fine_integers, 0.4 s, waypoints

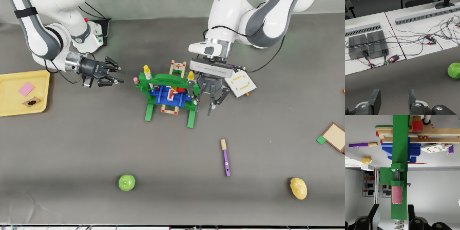R 379 -210 272, 17 95 -26, -98 18 0, 36. L 588 116 400, 78 -20 -59, -27 -96 -4, 35. Camera 827 39 1061, -32 -4 -95, 0 100 -4
37936,-20961,27206,-12463,14998,9551,3554,58755,11580,40030,26974,-3969,13715,3546

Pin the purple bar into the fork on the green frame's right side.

37949,-20952,27212,-12470,14995,9550,3600,61019,14799,31899,27797,-2730,13412,3583
